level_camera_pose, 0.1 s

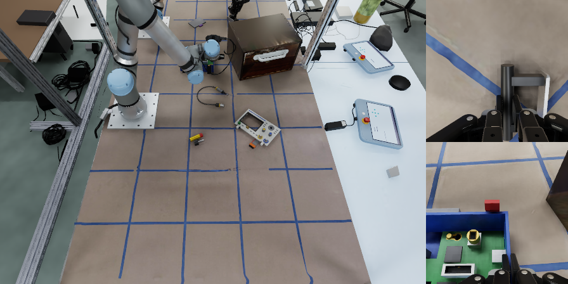R 2 952 1127, 4 77 64, 100 0 -6, 5. L 154 989 1620, -8 99 -6, -76 -10 -65, 14. Camera 1006, 0 87 49, 100 0 0
R501738532504577564600500494005 L539747655492599494424490435014

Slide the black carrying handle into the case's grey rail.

R501738532504577564600500494000 L539745655493600494424490435000
